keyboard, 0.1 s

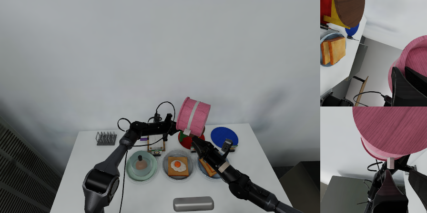R 131 604 393, -62 -5 79, 7 99 12, 35. L 82 658 513, 92 27 28, 17 -93 33, 11. Camera 959, -2 71 70, 100 2 0

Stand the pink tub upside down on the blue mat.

R> x1 L> x11
